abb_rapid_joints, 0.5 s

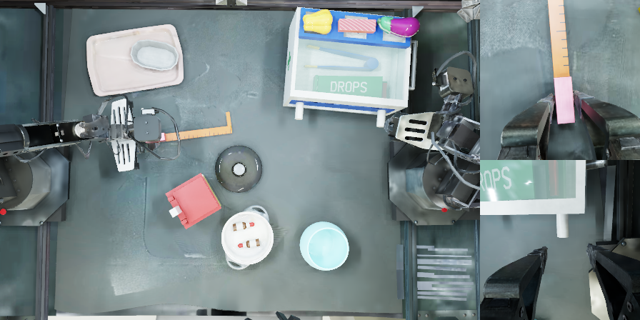R joints -34 -52 62 -10 62 68, 113 -349 131, 31 17 -94, -9 -97 -21, 41. L joints 24 -2 60 -75 9 90, 99 178 16, 4 -52 -85, -99 -11 2, 17. Camera 1 -1 861, 6 -3 -100, 0 -100 3
T_ROB_R: MoveAbsJ [-34.0,-52.4,62.1,-10.2,61.6,67.8], vmax, fine, tool0;
T_ROB_R: g_MoveTo 41.2;
T_ROB_L: MoveAbsJ [24.4,-2.2,60.4,-75.5,9.1,90.2], vmax, fine, tool0;
T_ROB_L: g_MoveTo 17.3;

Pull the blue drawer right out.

T_ROB_R: g_MoveTo 40.5;
T_ROB_L: MoveAbsJ [27.4,-17.4,61.6,-57.3,18.2,66.9], vmax, fine, tool0;
T_ROB_L: g_MoveTo 0.0;
